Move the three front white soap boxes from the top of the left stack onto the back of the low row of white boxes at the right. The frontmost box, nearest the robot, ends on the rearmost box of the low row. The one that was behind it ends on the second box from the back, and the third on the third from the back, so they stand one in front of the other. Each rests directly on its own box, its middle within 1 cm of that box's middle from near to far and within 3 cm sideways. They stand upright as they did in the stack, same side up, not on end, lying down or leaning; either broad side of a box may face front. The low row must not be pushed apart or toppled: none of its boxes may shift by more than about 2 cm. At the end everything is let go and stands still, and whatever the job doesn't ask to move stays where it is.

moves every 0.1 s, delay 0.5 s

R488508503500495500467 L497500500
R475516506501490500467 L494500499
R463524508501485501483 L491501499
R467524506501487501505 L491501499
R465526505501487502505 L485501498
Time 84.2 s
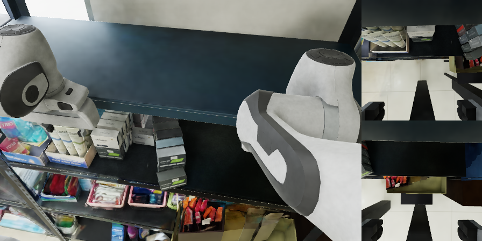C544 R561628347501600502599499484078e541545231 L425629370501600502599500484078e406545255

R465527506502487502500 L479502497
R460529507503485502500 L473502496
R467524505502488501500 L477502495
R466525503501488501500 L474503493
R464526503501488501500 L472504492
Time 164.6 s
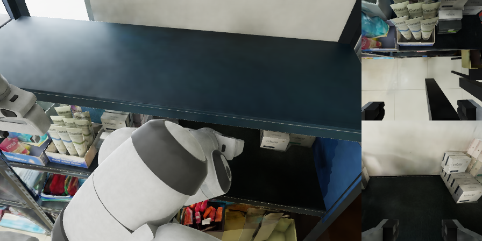C544 R530669403534562571593489465045e487573294 L395632366501600502599500484078e407546251

R456493496499481498500
R453496498499481499500
R451498499499480499500
R454499499499481499500
R455500502500481499500
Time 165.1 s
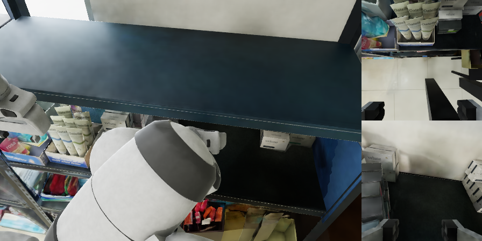C544 R513666402520564574598484487045e488568290 L395632366501600502599500484078e407546251

R454500504500480498500
R457500504500482499500
R455502506500482499500
R453503507501481498500
R455504507501482498500
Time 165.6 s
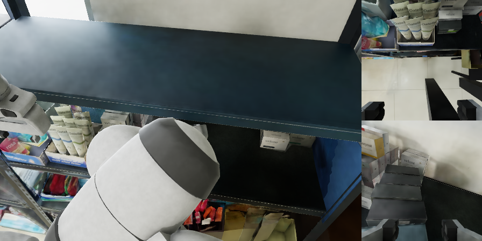C544 R498665403507563577598480508045e489568290 L395632366501600502599500484078e407546251

R454505508502483498500
R453507509503483498500
R453509510503484498500
R452511511503484498500
R451511512503485497500
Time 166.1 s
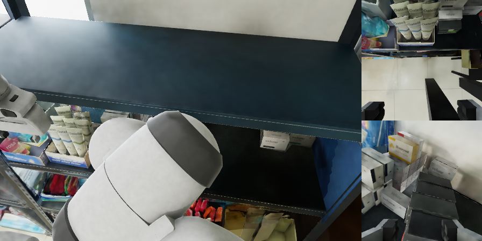C544 R480666407490563577592476531045e490569294 L395632366501600502599500484078e407546251

R453510511503486498500
R464507508503490499500
R469507507502491499500
R473506506502492498500e500509511
R474505505501493499500
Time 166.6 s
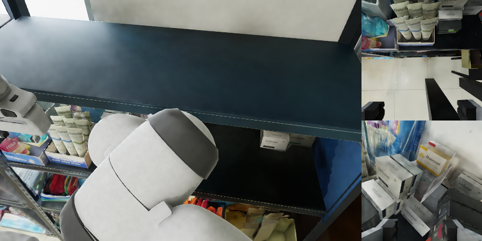C544 R465668410478562575583471548045e490572299 L395632366501600502599500484078e407546251

R477504505501494499500
R480502504501495499500
R482502502501496499500
R483503501500496500500
R483503500500497500500
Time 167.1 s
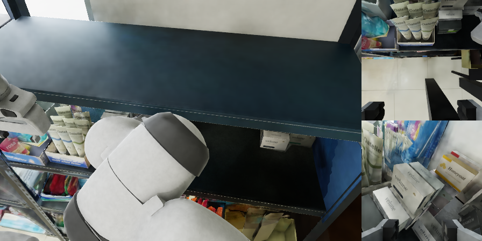C544 R453671414471561574576467556045e488578302 L395632366501600502599500484078e407546251

R484503501500497500500
R485503501500497499500
R488502500
R491502498
R493501498
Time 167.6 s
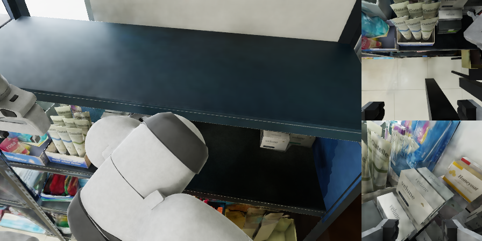C544 R448671415468560574573465559045e488580305 L395632366501600502599500484078e407546251

R494501497
R494501497
R494501497
R495500497
R496500498
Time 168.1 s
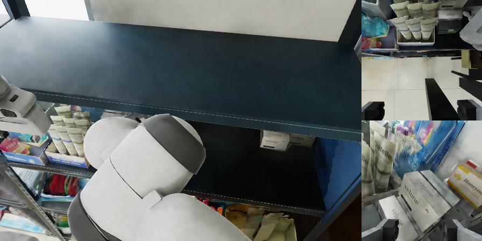C544 R445672416468560573571464560045e487581305 L395632366501600502599500484078e407546251

R498499499
hold
R501498499
R501498499
R501498499
R501498499
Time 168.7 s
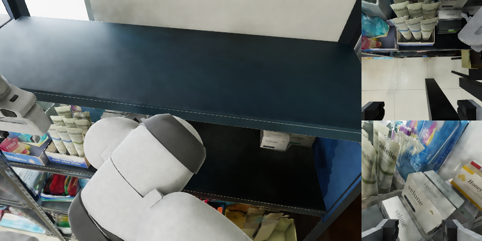C544 R444673416467560573570465561045e487581305 L395632366501600502599500484078e407546251

R501498499
R501498499
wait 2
R501500498
R501501498
R501501498
R501501498
hold
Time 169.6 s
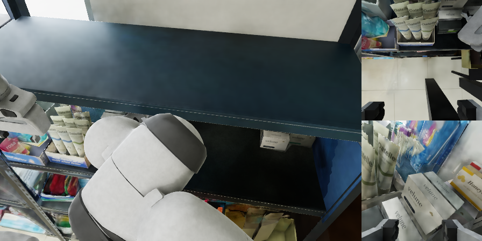C544 R443672416467560573571465561045e487581306 L395632366501600502599500484078e407546251

hold
hold
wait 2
R491502505502495495500
R483503510504491490500
R474504517506488486500
